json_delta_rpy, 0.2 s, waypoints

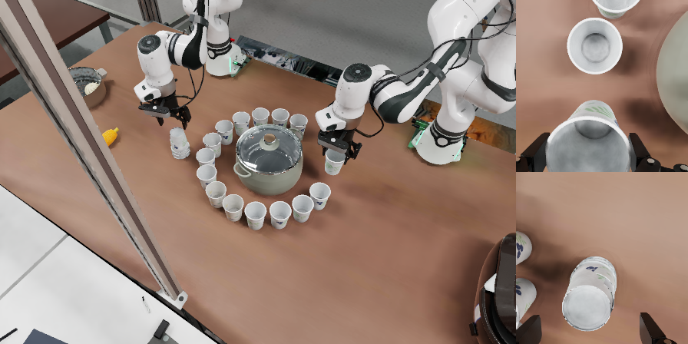R 522 -349 149, -3 -1 -100, 33 -94 0, 89. L 362 235 176, -3 -1 -100, 2 -100 1, 72. Camera 1142 422 1090, -51 -33 -80, -53 85 -1

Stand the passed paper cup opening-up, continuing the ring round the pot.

{"right": {"position": {"x": 3.1, "y": 4.2, "z": 2.1}, "rotation": {"roll": 0.4, "pitch": -1.6, "yaw": 1.1}}, "left": {"position": {"x": 15.3, "y": 2.2, "z": 2.0}, "rotation": {"roll": 0.5, "pitch": -1.5, "yaw": 1.1}, "grip": 0.36}}
